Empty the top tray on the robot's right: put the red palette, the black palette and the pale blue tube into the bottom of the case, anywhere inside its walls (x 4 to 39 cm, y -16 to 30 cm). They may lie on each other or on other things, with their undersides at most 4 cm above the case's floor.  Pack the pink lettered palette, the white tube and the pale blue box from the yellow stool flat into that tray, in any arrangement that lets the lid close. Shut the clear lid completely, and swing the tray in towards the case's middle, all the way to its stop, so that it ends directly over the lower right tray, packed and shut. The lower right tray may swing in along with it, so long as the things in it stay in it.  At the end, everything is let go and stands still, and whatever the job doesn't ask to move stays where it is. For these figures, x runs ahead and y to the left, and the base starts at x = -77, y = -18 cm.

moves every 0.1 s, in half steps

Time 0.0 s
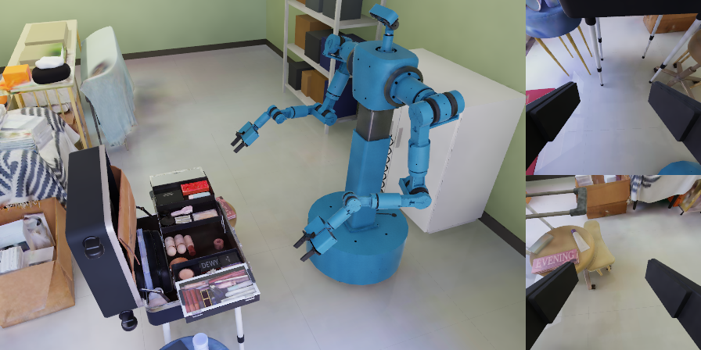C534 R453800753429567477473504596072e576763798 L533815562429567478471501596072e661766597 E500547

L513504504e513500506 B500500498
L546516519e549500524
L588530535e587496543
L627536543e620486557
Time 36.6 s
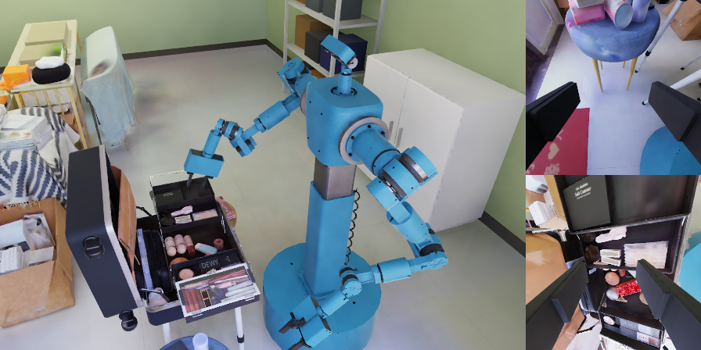C534 R422758604461592495590539520051e462730669 L515821463429567479471500596072e640755501 E500547

R465502510478542495500e516520495
R453510521472558489500e526530491
R450522532467570485500e533536489
R454540546468578481500e537538489
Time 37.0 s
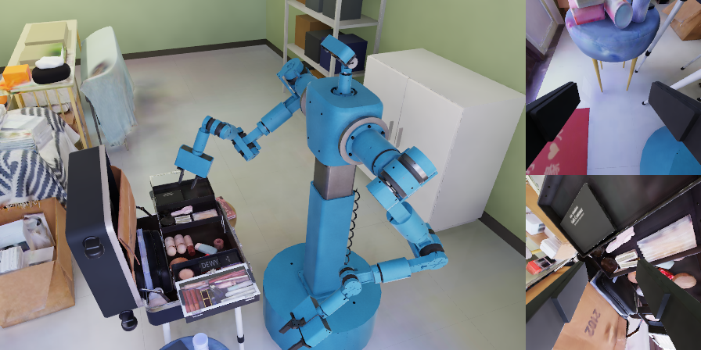C534 R412761610465594493590531468051e468736667 L515821463429567479471500596072e640755501 E500547

R465558558469582478500e540540487
R478574562474580475500e542540486
R493582561481572473500e541536484
R506580554484562476500e538530487
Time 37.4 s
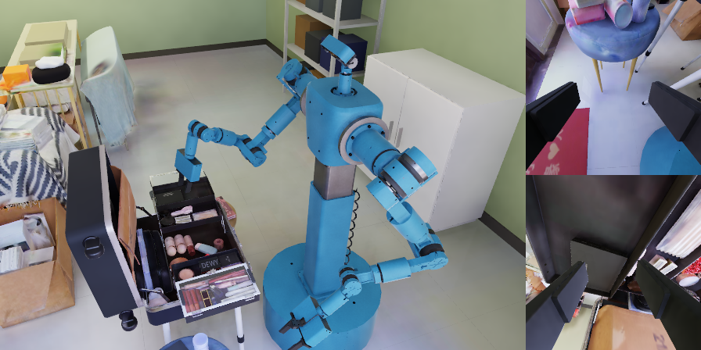C534 R407777624478597493559507420051e476743664 L515821463429567479471500596072e640755501 E500547

R514568542490548480500e530524491
R514542523495528488500e517514493
R506516506499510496500e508504496
hold
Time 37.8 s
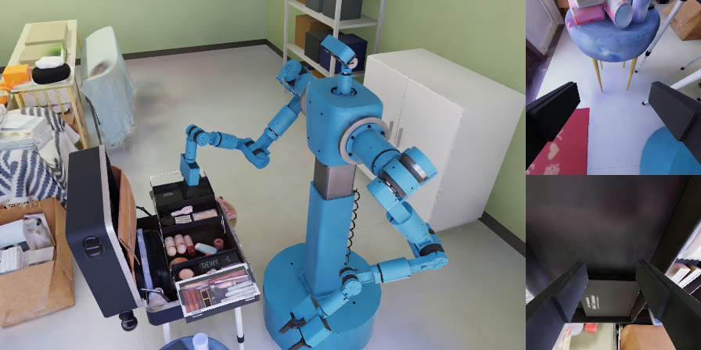C534 R409784628484598493544500410051e480746663 L515821463429567479471500596072e640755501 E500547

hold
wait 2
R498502499
R498504499
R500504500
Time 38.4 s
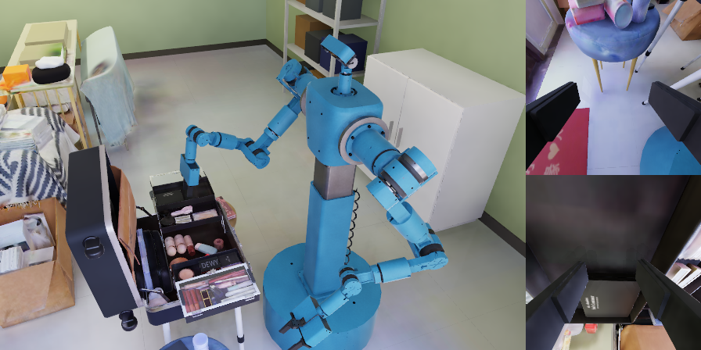C534 R409785628484598493544500410051e480746663 L515821463429567479471500596072e640755501 E500547

R500506500
R498506499
R499506497
hold
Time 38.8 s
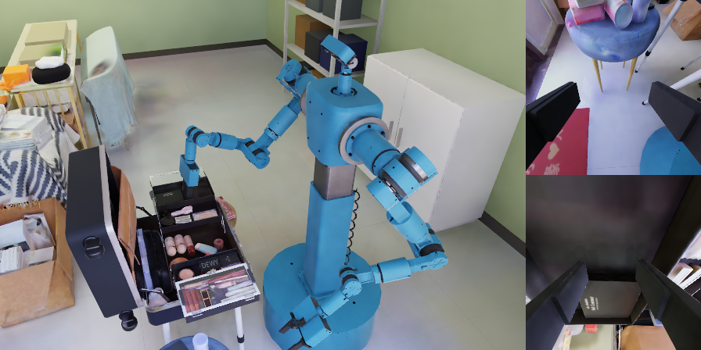C534 R409785628484598492544500410051e480746663 L515821463429567479471500596072e640755501 E500547

R500504500
R500504500e496500511
R498506499e496500511
R497506501
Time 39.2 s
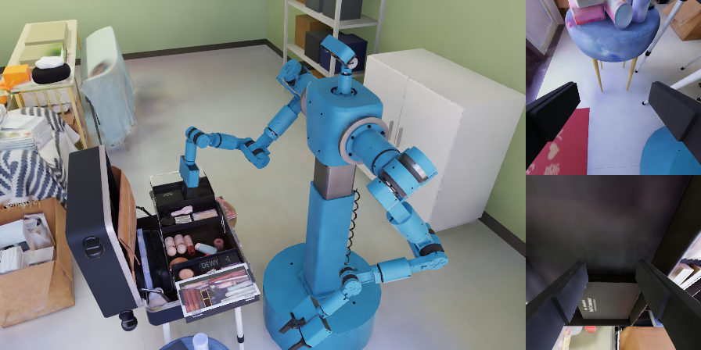C534 R409786627484598492544500410051e479746664 L515821463429567479471500596072e640755501 E500547

R500506500
R498506499
R498504499
hold
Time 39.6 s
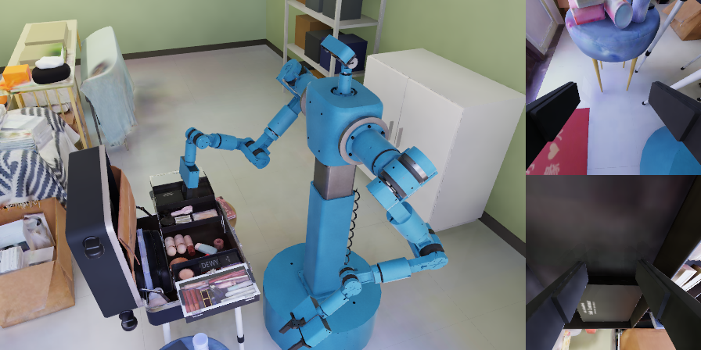C534 R409787627484598492544500410051e480746664 L515821463429567479471500596072e640755501 E500547

R496502499
R494502498
R494502498
R494502498
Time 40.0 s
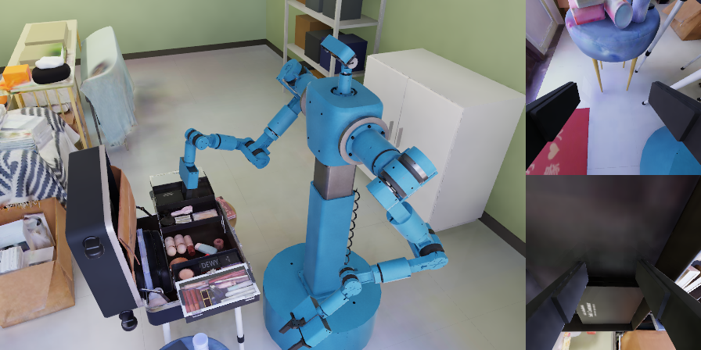C534 R408788627484598493544500410051e479746664 L515821463429567479471500596072e640755501 E500547

hold
R497500497
R497500497
R494500498
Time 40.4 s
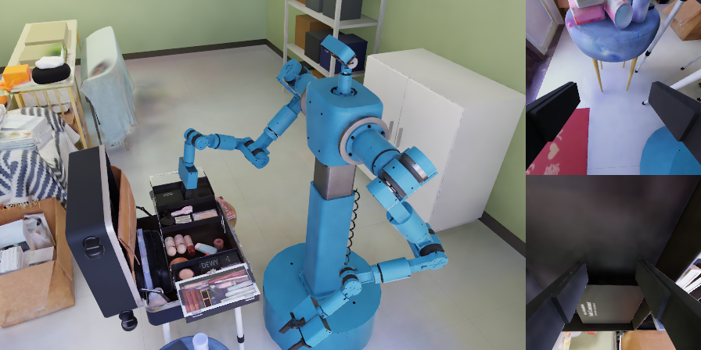C534 R407788627484598493544500410051e479746664 L515821463429567479471500596072e640755501 E500547

R494502498
R494500498
R494500498e493496508
R496500499e493496508
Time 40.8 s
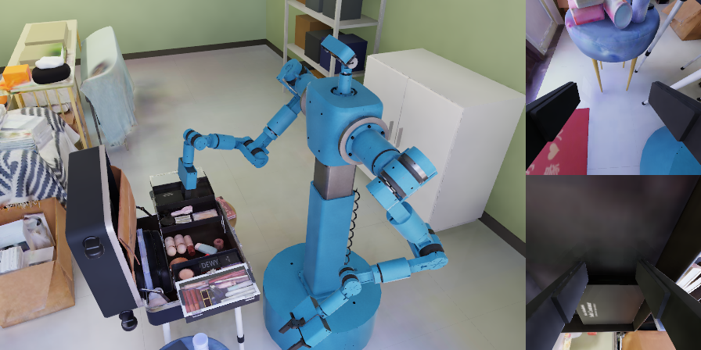C534 R407788627485599493543500410051e478745664 L514821463429567479472500596072e640755501 E500547

R500500500
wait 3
R496500499
R494498498501500503500
R494498498
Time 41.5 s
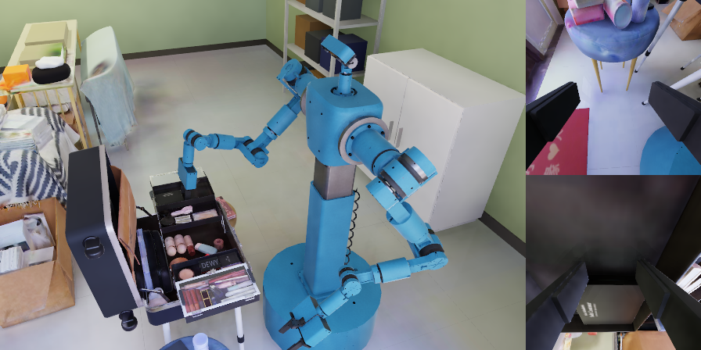C534 R407788627485599493543501410051e478745665 L514821463429567479472500596072e640755501 E500547

hold
R498494499507498504500
R498490499510498509500
R498494499506498506500
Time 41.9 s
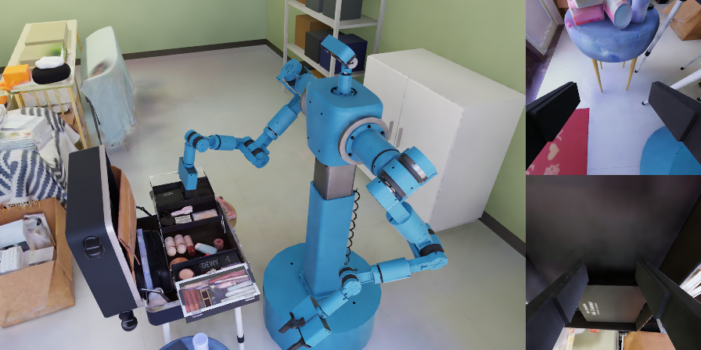C534 R406788628482598498542506410051e478745664 L514821463429567479472500596072e640755501 E500547

hold
hold
hold
hold
R496494499510498514500
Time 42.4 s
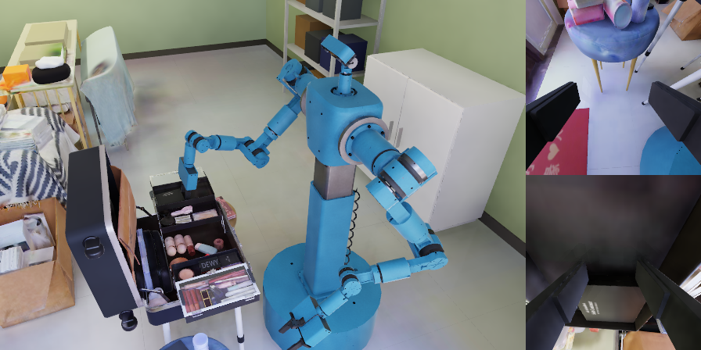C534 R406788628479598501542509410051e479745664 L514821463429567479472500596072e639755501 E500547

R494490500519498525500
R497492497523496528500
R496494499525496529500
R494492498527500527500
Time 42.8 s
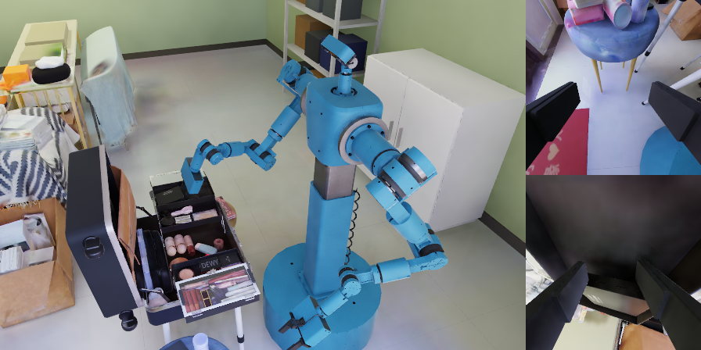C534 R405786629460590518538534414051e484748663 L514821463429567479472500596072e639755501 E500547

R494490498526506525500
R492488498526506523500
R490490497529506522500
R492490498528510519500
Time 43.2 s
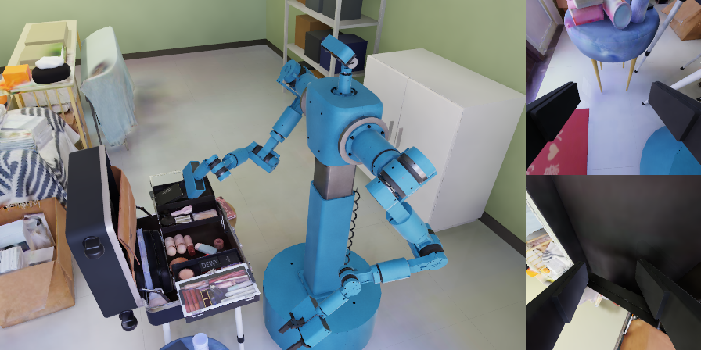C534 R403783629446576538524557421051e486748658 L514821463429567479472500596072e639755501 E500547

R494488500526512517500e486482471
R496482501520504510507e481484488
R494474505513496504507
R491476503511480497508
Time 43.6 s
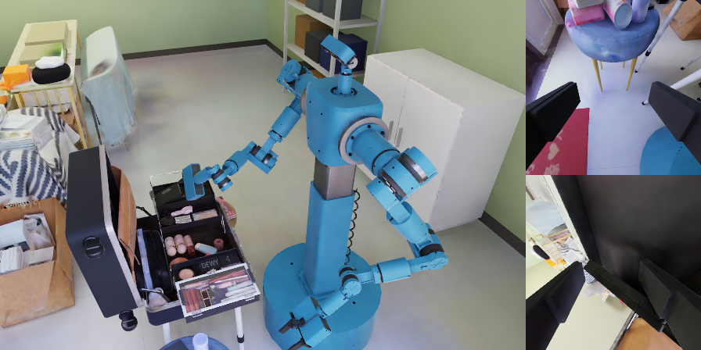C534 R402779628441566547521568430059e483745656 L514821463429567479472500596072e640755501 E500547

R485478502508466494505
R482480503508464496500
R485484502509466497500
R484488499508466496500
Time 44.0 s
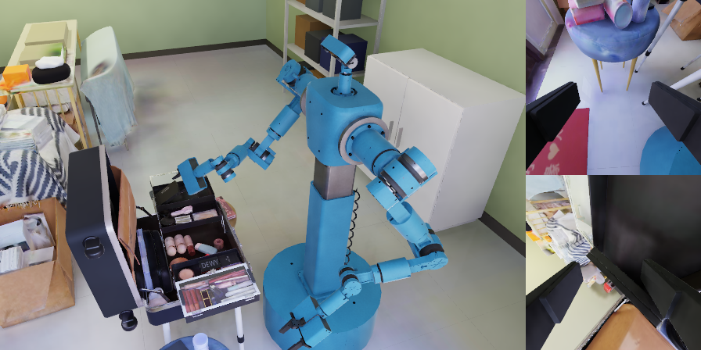C534 R398774627433566534541571443062e481746666 L514821463429567479472500596072e640755501 E500547

R484492497508466494500
R484492497508466494493
R482490496508466496493
R482492496508464496492
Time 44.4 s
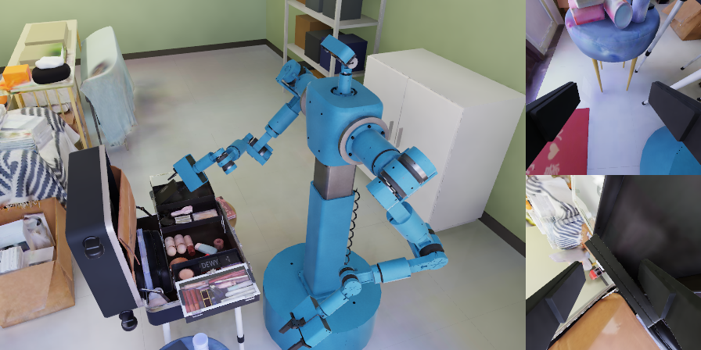C534 R395772626428567519557572461055e479746676 L514821463429567479472500596072e640755501 E500547

R484494497508464494494
R487496496510466495491
R487498494509466497492
R485498493508466496490
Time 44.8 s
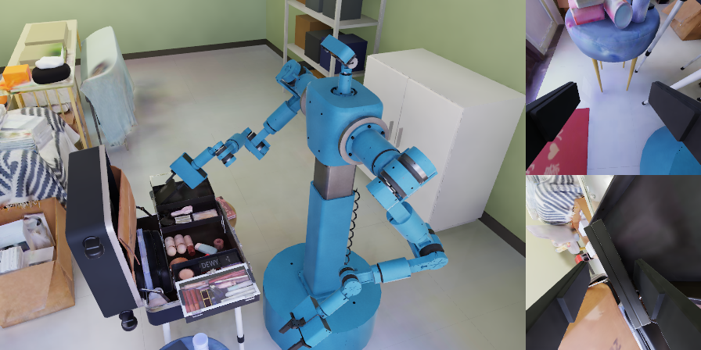C534 R392772624428570503568571484044e476743686 L514821463429567479472500596072e640755501 E500547

R485498495508466494492
R487498496508466494491
R491500495508466496493
R491498495508466496491
